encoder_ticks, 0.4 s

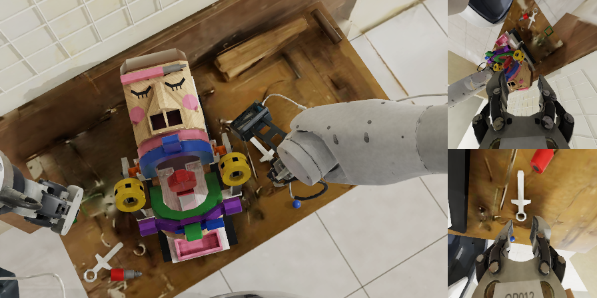R joints -20 -64 -44 -72 18 19 25, 396 -170 35, 15 8 -99, 48 -88 0, 35. L joints -24 -39 36 -115 153 -14 57, 348 178 388, -3 -19 -98, 55 82 -17, 62. Camera 175 1 1114, 25 -6 -97, -25 -97 0
1824,1315,1543,1226,2258,2260,2336,35,1776,1607,2456,743,3786,1890,2692,62

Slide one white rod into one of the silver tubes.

1794,1294,1547,1277,2260,2237,2330,36,1776,1607,2456,743,3786,1890,2692,62
